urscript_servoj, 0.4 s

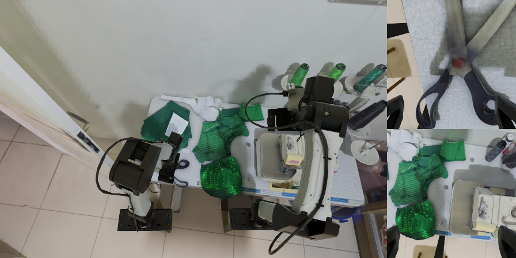R joints -14 77 99 -84 -5 -12, 273 -270 420, 47 -2 -88, 0 -100 2, 98. L joints -21 103 39 -28 0 -99, 214 136 52, -4 1 -100, 98 -20 -4, 94. Camera -81 30 1048, 46 0 -89, -1 -100 0
servoj([-0.2381, 1.3416, 1.7196, -1.4709, -0.0903, -0.2166]) # right
rq_move(0) # right
servoj([-0.3699, 1.7992, 0.6780, -0.4917, 0.0061, -1.7351]) # left
rq_move(11) # left

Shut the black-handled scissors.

servoj([-0.3702, 1.9428, 0.6525, -0.2838, 0.0051, -1.7451]) # left
rq_move(13) # left
